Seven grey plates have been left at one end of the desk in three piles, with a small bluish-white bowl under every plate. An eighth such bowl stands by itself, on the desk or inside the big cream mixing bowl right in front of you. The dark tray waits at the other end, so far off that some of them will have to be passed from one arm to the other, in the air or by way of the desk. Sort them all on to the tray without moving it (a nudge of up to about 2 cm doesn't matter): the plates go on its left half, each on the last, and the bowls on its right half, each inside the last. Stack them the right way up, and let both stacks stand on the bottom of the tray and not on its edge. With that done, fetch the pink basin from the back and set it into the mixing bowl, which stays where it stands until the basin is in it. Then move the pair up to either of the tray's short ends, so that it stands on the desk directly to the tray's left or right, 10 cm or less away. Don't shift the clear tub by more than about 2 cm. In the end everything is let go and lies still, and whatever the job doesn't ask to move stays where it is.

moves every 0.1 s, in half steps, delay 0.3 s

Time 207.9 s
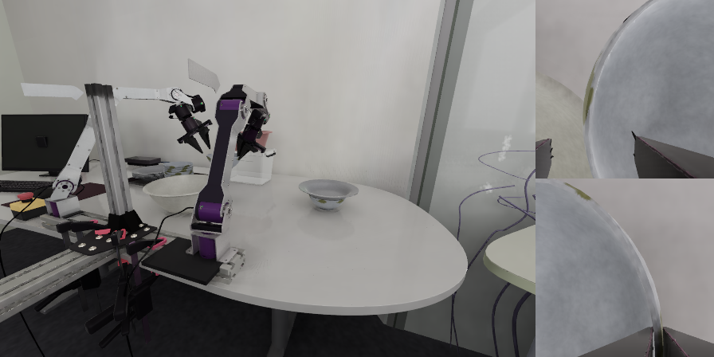C515 R470542467456588517582547467005 L435535475549587494586450489035

L509518501
L508518499
L509516501
L509516501501500502500
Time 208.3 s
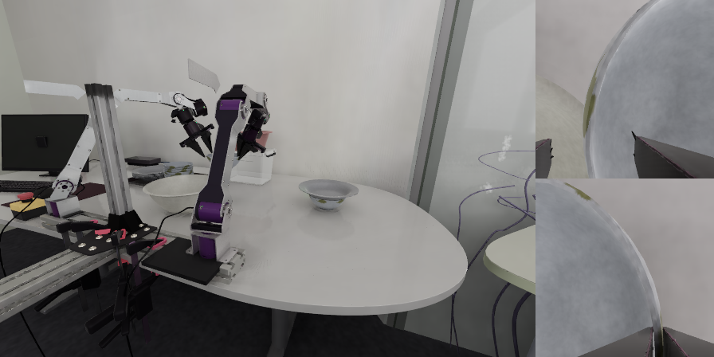C515 R470542467456588517582547467005 L437538474549587493586451489035

L509516501
L508510499500500500464
L504504500499498498464
L503502501499498498478
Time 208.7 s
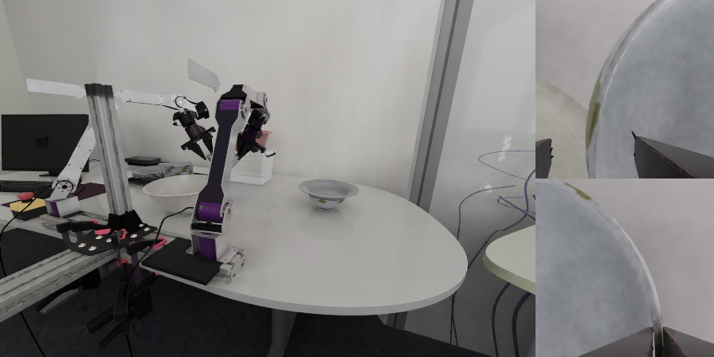C515 R470542467456588517582547467005 L438541474548587494587451489035

hold
hold
hold
hold
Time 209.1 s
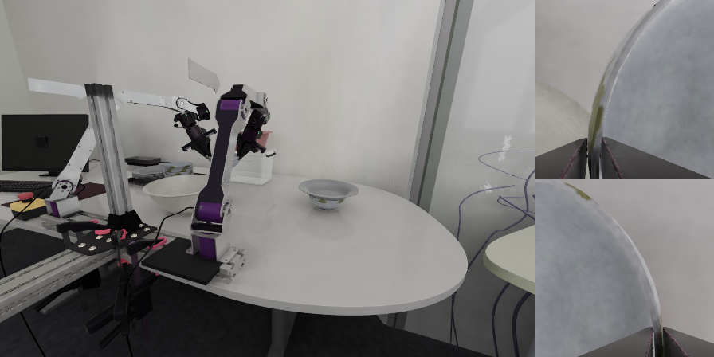C515 R470542467456588517582547467005 L438543474547588494587452489005

hold
hold
hold
hold
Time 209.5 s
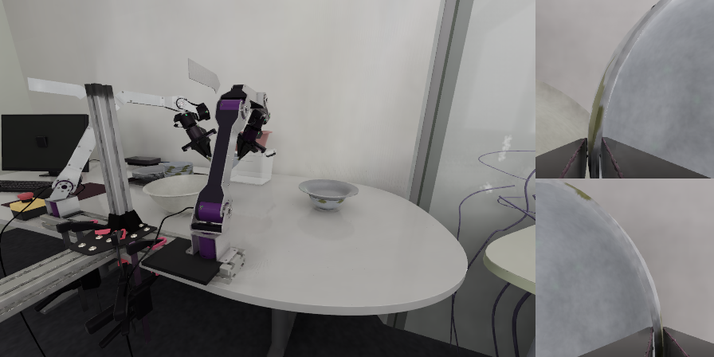C515 R470542467456588517582547467005 L438543474548588494587452489005

R500500500500500500526
R500500500500500500526
R502502499499500498517
R504506498 L498492501
R504508498 L498490501
R502506499 L500492500
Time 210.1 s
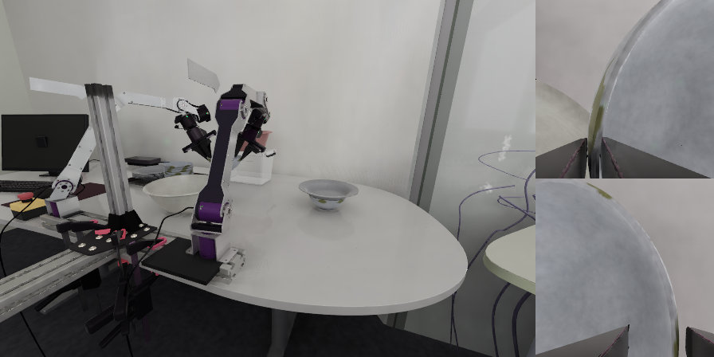C515 R469541467456588518581548467028 L439545474547588493587452490005

R502506499 L500494500
R502504499 L500496500
hold
R513476495
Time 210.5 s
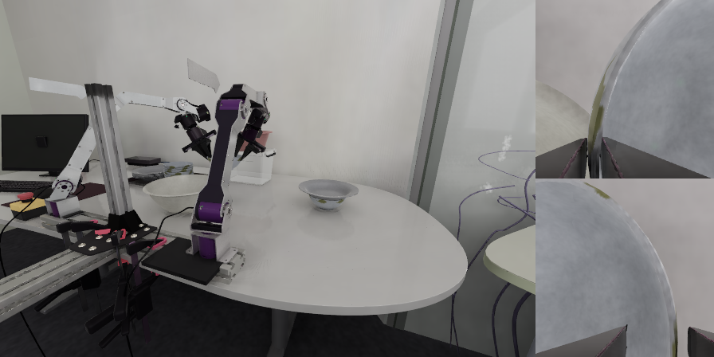C515 R469541467456588518582548467029 L439544474548588493587452490005

R526450489
R539446490503512503500 L476500515500488500496
R547456489507524506500 L452500531499476498496
R542480480506534510500 L436496544501468497496
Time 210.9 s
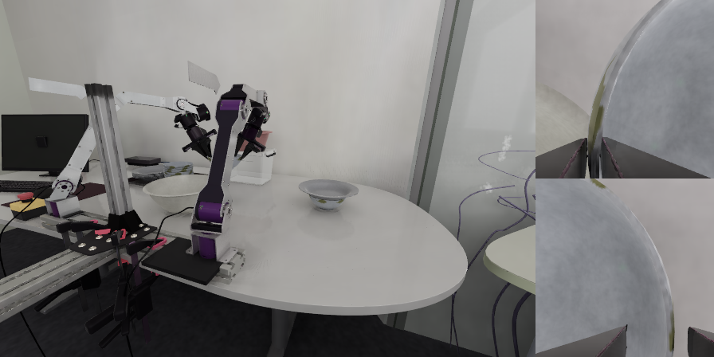C515 R470539466456588515582547467029 L439543474548588493587452490005

R537492480509538511500 L433492548503468497496
R533502475508538510500 L437492542503470497496
R531506476508538510500 L437490542503468497496
R529508475511538511511 L435492542503468497496
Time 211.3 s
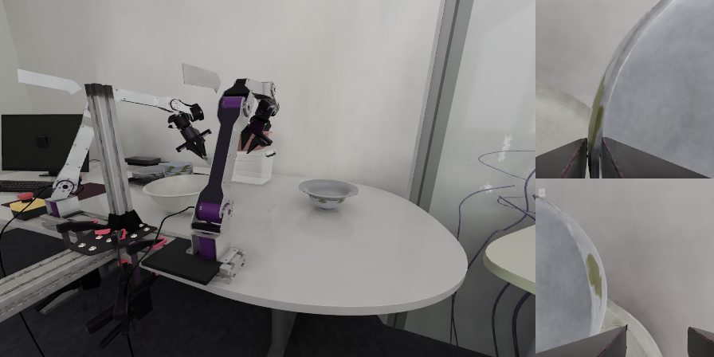C515 R477533464456586525573551455029 L431543479549587500587451503005

R529510475510536509511 L435492542503468497496
R529510475510536509506 L435494542503468497495
R527510478512538508500 L437494542503468497496
R527512478513538505500 L438496543503468497496
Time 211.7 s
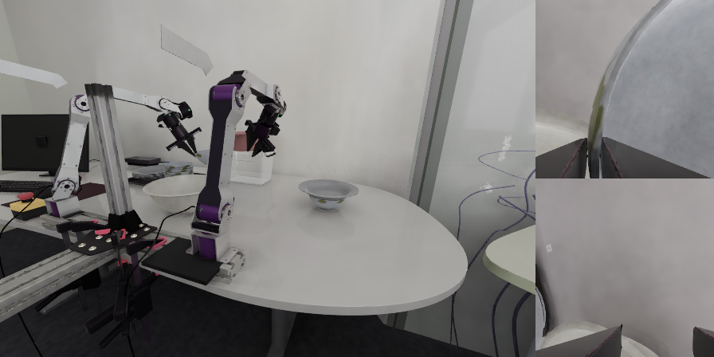C515 R482535461458582539558557442033 L421542486550586510584449518005

R527514476513538505500 L436496544503468497496
R527514476513538505500 L436498544504468498496
R529516477512538503500 L435498542504468498496
R527516478513536501500 L436498544503468497496
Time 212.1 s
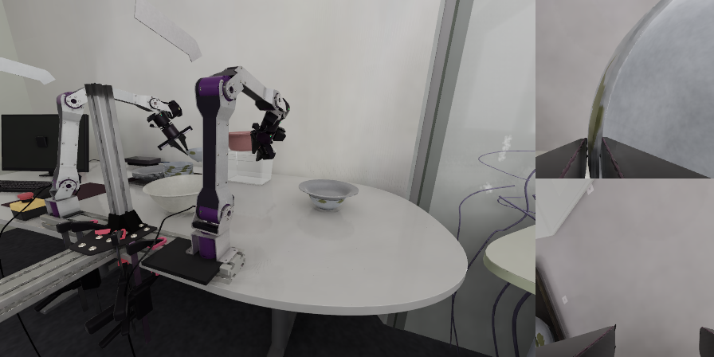C515 R488538458466577554538564433039 L409541493548585521577448535005

R527516478513536501500 L434498545504466498496
R527516476513538501500 L434502545504466498496
R529516475513538499500 L435504542504468498496
R527514476513536499500 L435508542504468498496
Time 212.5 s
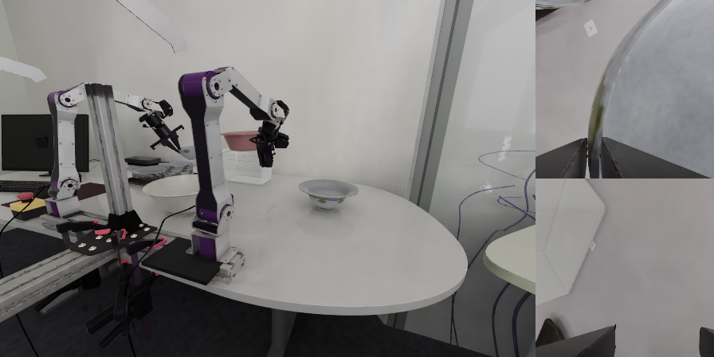C515 R493541454482570569516571431039 L396540502543584532566446552005

R527514478514536498500 L436510544504468498495
R528514479514538498500 L438518543504470500496
R527514478512538497500 L439526541504470500496
R524512479512536497500 L452544531502476499496
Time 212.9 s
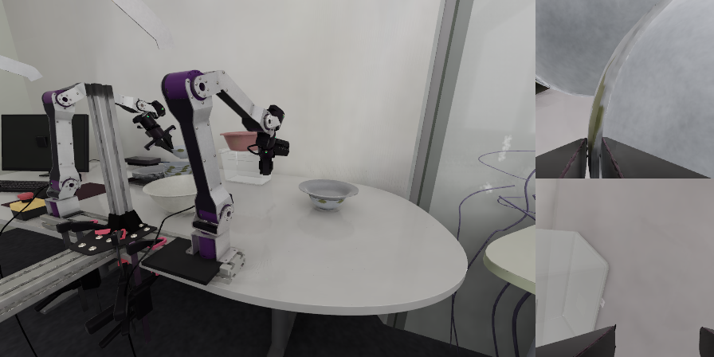C515 R499545450501564576498576436039 L384541509536583542553445565005

R523512482514534496500 L464560522500482500496
R523512482513534495500 L479574511499490503496
R525514481511534495500 L489582505
R523512482510534494500 L494554502498498501524
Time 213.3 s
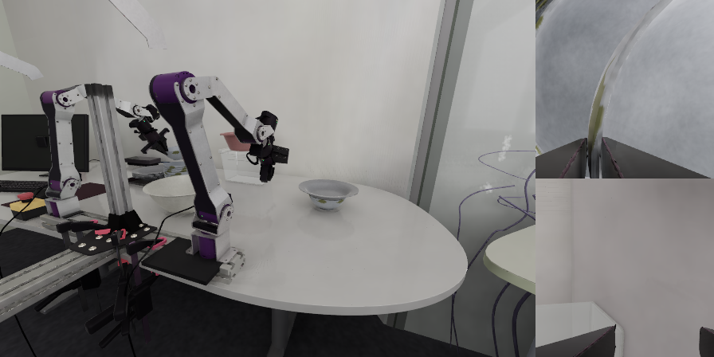C515 R506548446524558578482581445039 L374546516529582550540442571005

R525512483510536494500 L496526500498498501524
R523514484510534494500 L496508502501498502517
R524516485508534494500 L495514498
R525520483507534495500 L495516498
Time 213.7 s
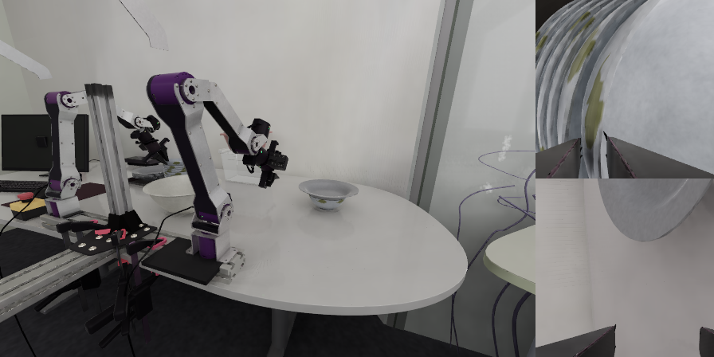C515 R512550442547551572473586457039 L373556517528582550539442572018

R526520485508534492500 L495516498
R527522487506534493500 L495512498
R523524488504530494500 L495510498
R517518493502520495500 L497510497
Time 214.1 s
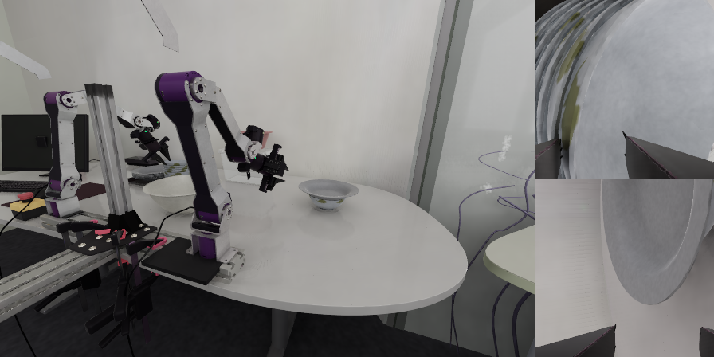C515 R518551438567543561468590471039 L373555517528581551539441571027

R514516496501514497500 L497510497
R514514498501512497500 L499508498
R513512501501510497500
R513508501504510498500
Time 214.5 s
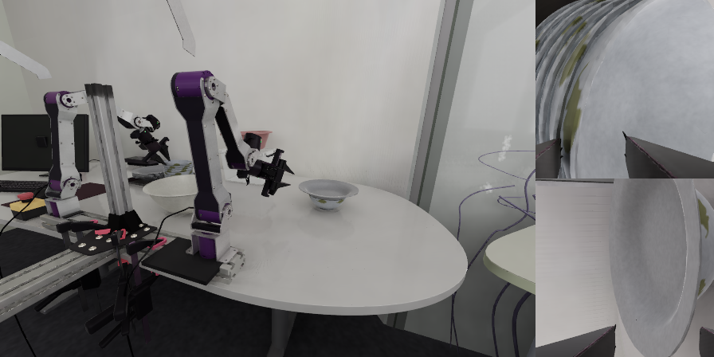C515 R522554435579538548468593480039 L372556517527581551539442572027

R513506501504510498500
R515506500503510497500
R513506501501508497500
R507504501
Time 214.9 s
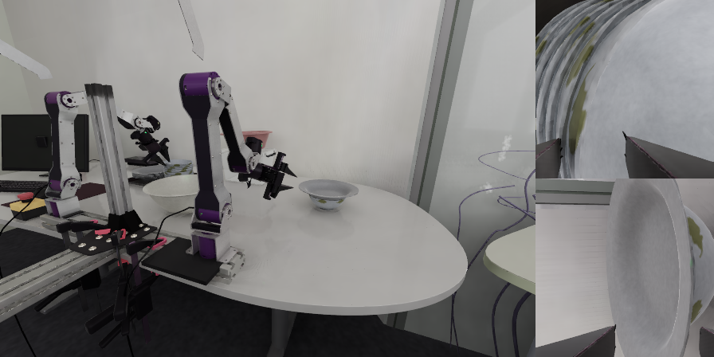C515 R525557435583536542468593483039 L372557517527582551539442572027

R503500503
R503498501
R503498501
R503496501
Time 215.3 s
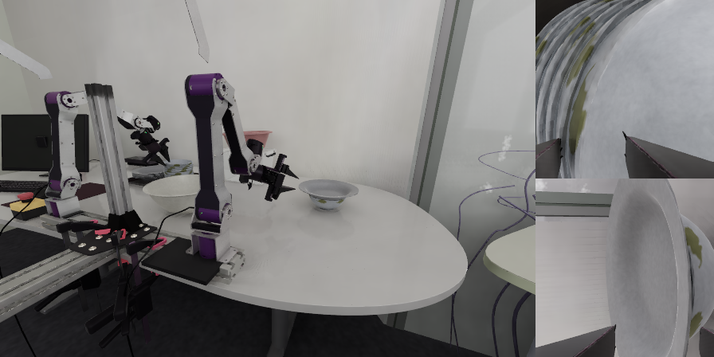C515 R526558435585535539468593484039 L372557517527582551539442572027

R503498501
hold
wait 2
R512510503502494499500
R523522508503488497500
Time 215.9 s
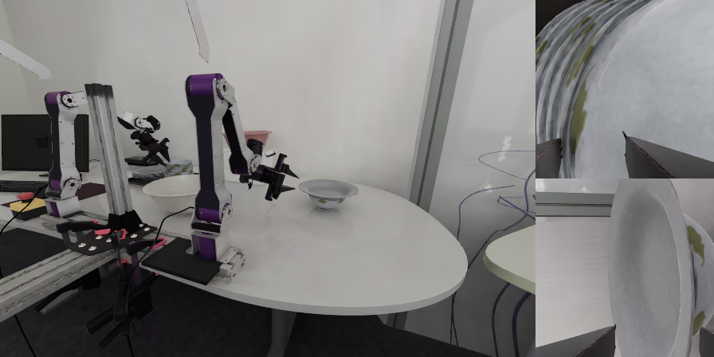C515 R526558435585535539468594485039 L372557517527582551539443572027

R530536505500490496500
R529542503497492499500
R532542508496494500500
R535538511
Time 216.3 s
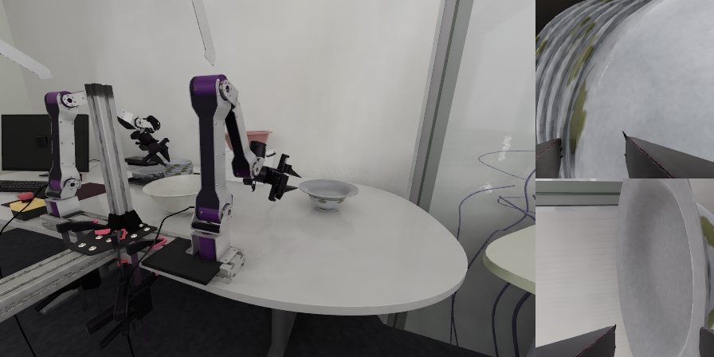C515 R529558437584531544472595487039 L372557517527582551539443572027

R531532513
R527526513
R520518511498498501482
R515514509498498501482
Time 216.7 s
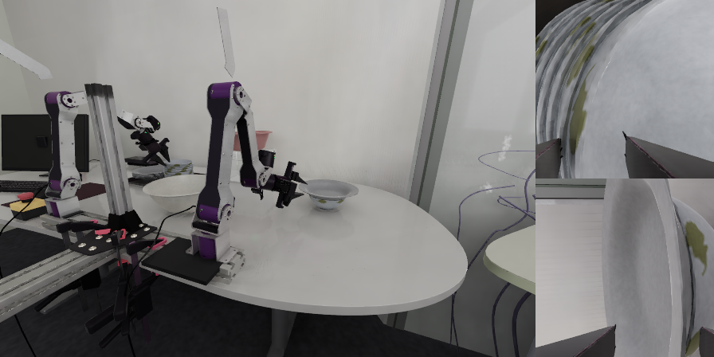C515 R536565439583531546473595486039 L372557517527582551539443572027

R507506506498498501468
R502502504500498500477
R501500502500498500491
hold
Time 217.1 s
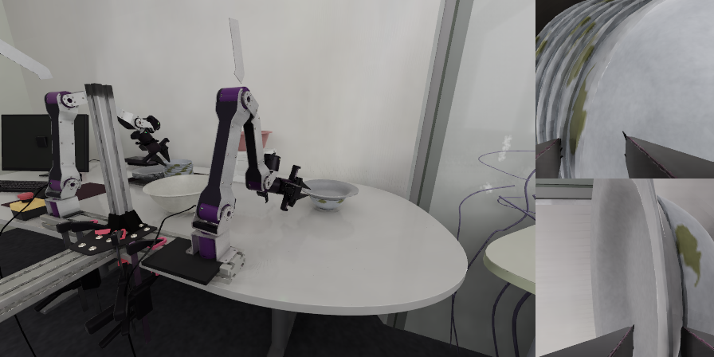C515 R539568440583532546472595485016 L372557517527582551539443572027

hold
hold
R498488501
R498476501499500498497
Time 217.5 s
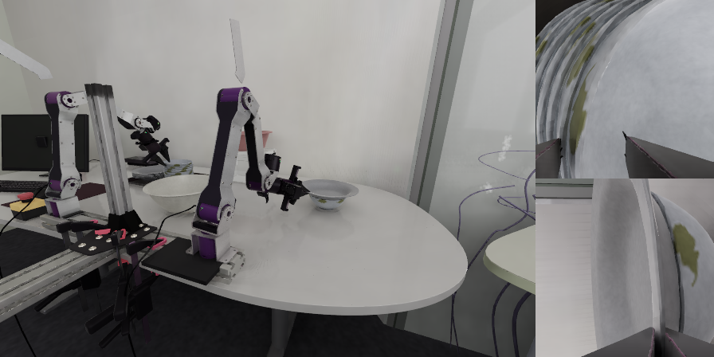C515 R539568440583532546472595485003 L372557517527582551539443572027

R501462502
R502452504505500496497
R500440506508500492497
R500438506506500493497
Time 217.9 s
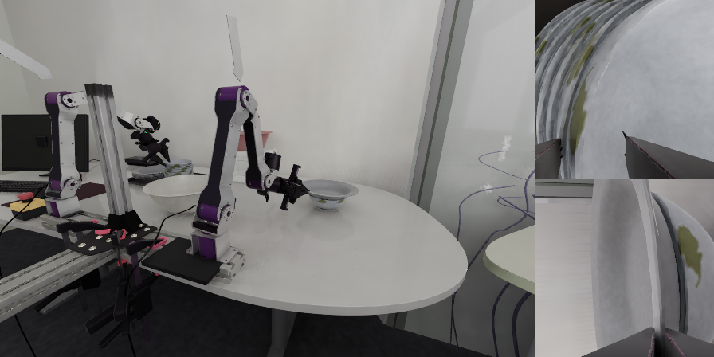C515 R539567440583533546472594484003 L372557517527582551539443572027

R502454506507500495497
R502468506507500495497
R500482504
R500486504
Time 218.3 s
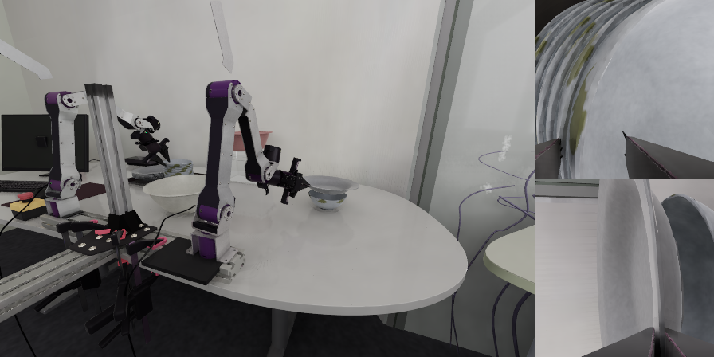C515 R539560440583532546473595483003 L372557517527582551539443572027

R500486504
R500486504
R499486503
R501490502
R501494502
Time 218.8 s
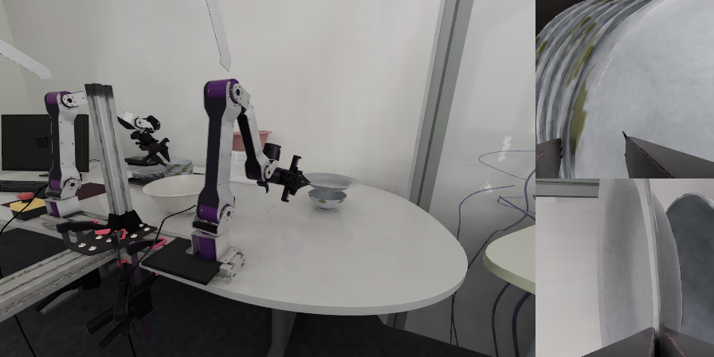C515 R539559440583531547473595484003 L372557517527582551539443572027

hold
hold
hold
hold
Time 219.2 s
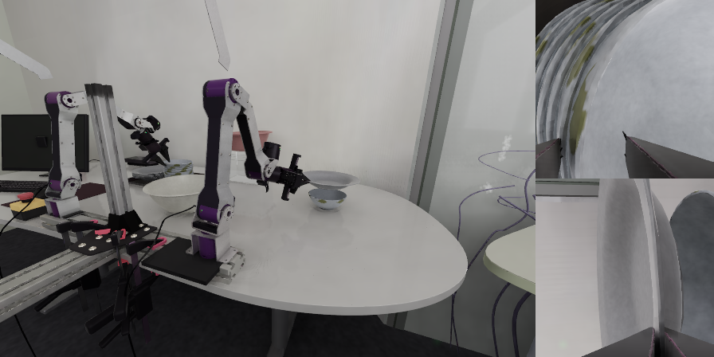C515 R539557441583530547474596485003 L372557517527582551539443572027

R480486504500486500497 L491474484
R462472507500470500497 L483450470
R449470508500460500497 L499438457506504498500
R450474504500462500497 L519438453512506493500
R451482501501462502497 L539456444514512492500
R451484503501462502497 L551468442514514492500
R451484503500464500497 L557474444514514492512
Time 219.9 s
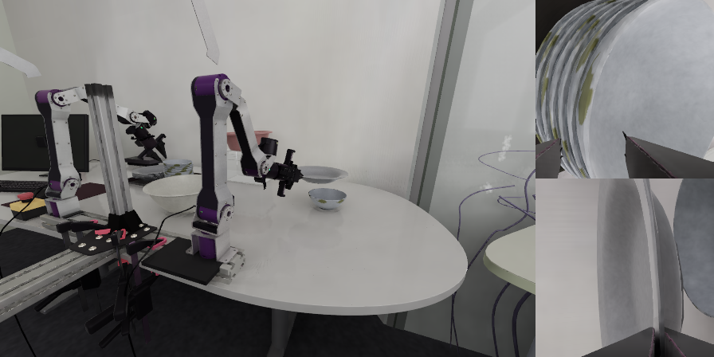C515 R531553443572529564479596480003 L371550512527581551539442572027

R452486505500464500497 L557476445514514492512
R450488506501462502497 L560478447516514491507
R450490506501462502497 L561480448516514491500
R450490506500462500497 L563482448513516490500
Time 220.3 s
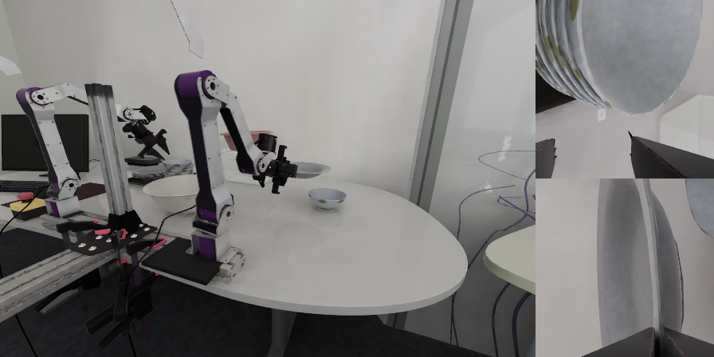C515 R521549446551529581485596475003 L381545501536576555541435564035

R449492508500462500497 L563484448513516490500
R450494510501462502497 L561484448515514489500
R450492515501462502497 L560484447513514490500
R448494515498462501497 L560486447513516490500
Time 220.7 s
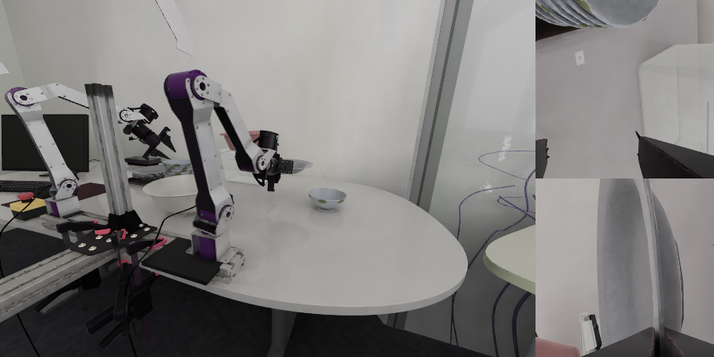C515 R510547448526529592492596472003 L392542492545568557542427554039

R449498517498460501497 L562486446512516488500
R445502519499460503497 L562486446512514488500
R445504519497460503497 L560486447512514488500
R439506521497460503497 L560486447511516489500
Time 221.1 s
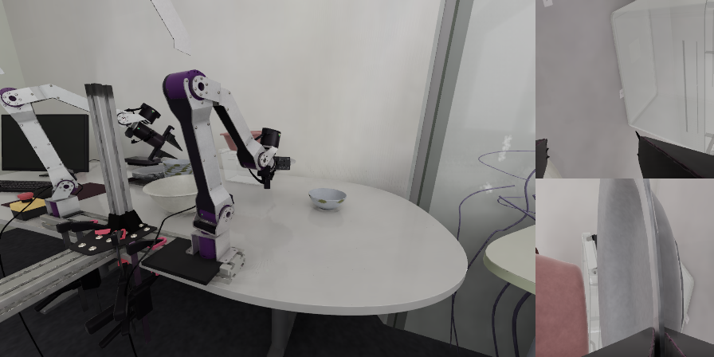C515 R500545451504528596499596472003 L403540484553561559541421545039

R440504523497460503497 L560488447511516489500
R439504521497458503497 L563488448510514487500
R441504519498458505497 L563494448509514490500
R462504514498474505497 L538498467507510495500
